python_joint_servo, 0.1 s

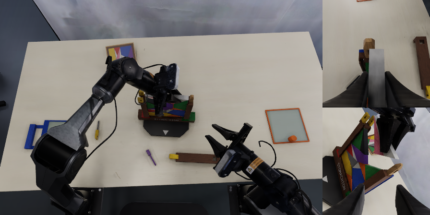R joints 36 29 -19 16 13 -57, 179 -147 262, 74 59 -32, 63 -45 63, 33. L joints -26 108 -93 -45 67 81, 308 -48 236, -7 -70 -71, -99 13 -3, 16. Camera 7 6 907, 37 0 -93, -3 -100 -1
right.servo_j([0.625, 0.513, -0.336, 0.271, 0.230, -0.994])
right.gripper.move(0.033)
left.servo_j([-0.450, 1.882, -1.629, -0.779, 1.166, 1.417])
left.gripper.move(0.016)

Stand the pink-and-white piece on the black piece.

right.gripper.move(0.034)
left.servo_j([-0.438, 1.903, -1.614, -0.821, 1.139, 1.421])
left.gripper.move(0.000)
